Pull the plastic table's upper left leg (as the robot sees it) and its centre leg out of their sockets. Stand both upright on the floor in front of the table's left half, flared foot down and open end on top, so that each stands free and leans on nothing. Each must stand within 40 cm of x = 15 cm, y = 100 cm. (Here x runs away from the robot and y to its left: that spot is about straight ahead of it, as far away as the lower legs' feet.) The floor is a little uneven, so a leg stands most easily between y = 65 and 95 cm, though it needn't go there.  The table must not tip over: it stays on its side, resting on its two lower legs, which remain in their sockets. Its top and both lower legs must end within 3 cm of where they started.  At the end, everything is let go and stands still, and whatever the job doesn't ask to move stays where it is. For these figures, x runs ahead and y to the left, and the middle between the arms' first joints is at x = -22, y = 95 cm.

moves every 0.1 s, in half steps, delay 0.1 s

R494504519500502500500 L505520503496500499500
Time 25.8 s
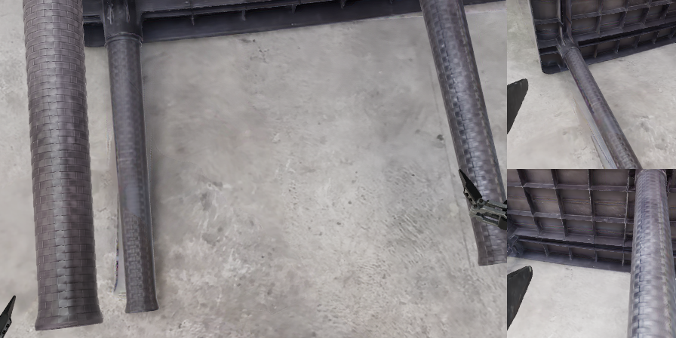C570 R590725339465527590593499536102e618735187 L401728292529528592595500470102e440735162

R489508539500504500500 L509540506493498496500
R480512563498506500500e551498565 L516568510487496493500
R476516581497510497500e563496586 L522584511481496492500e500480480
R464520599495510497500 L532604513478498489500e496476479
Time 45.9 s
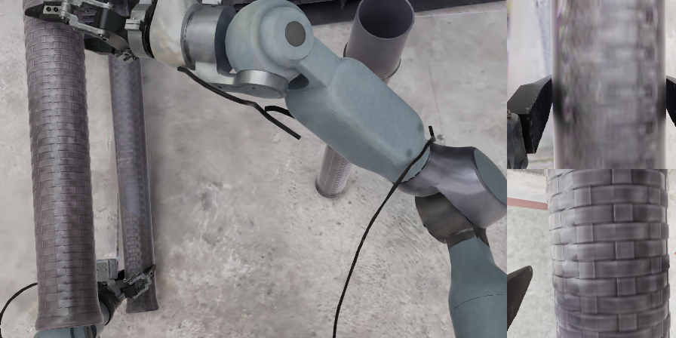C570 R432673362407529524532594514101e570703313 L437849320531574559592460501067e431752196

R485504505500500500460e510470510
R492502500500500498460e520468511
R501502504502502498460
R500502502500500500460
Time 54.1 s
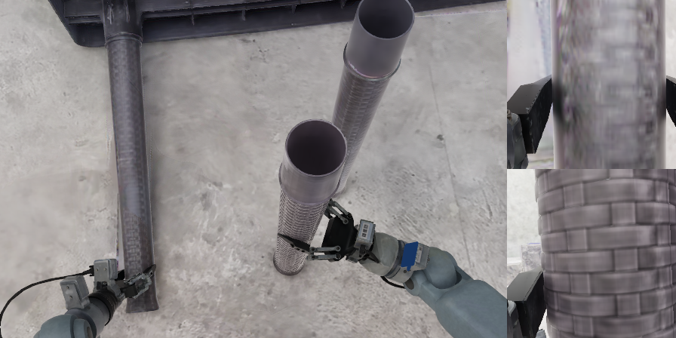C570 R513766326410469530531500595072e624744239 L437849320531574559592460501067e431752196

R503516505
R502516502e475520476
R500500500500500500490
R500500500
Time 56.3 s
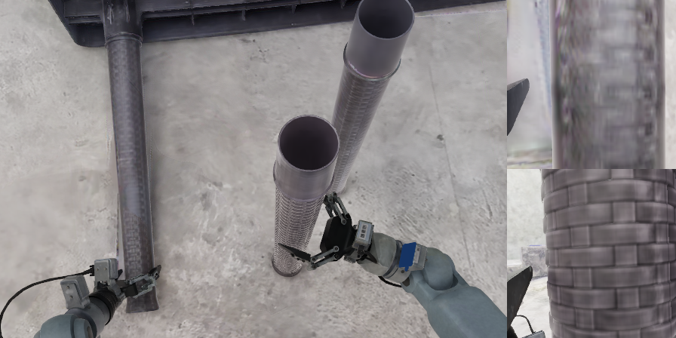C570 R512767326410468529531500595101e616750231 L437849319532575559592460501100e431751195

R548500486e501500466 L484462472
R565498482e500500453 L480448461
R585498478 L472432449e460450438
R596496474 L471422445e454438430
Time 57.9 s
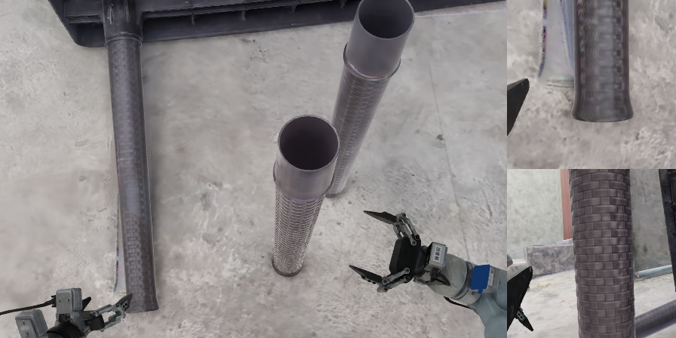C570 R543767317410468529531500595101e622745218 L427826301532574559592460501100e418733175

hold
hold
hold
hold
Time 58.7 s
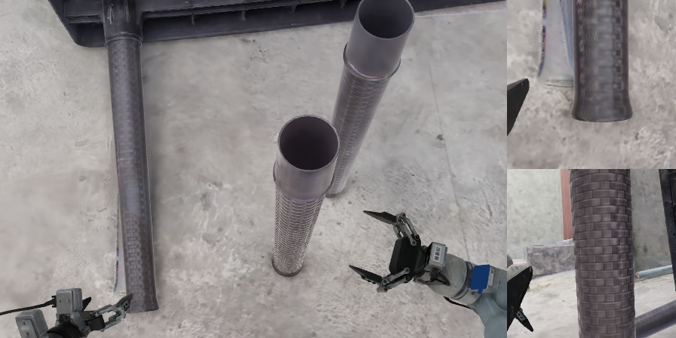C570 R543767317410468529531500595101e622745218 L427826301532574559592460501100e418733175

done
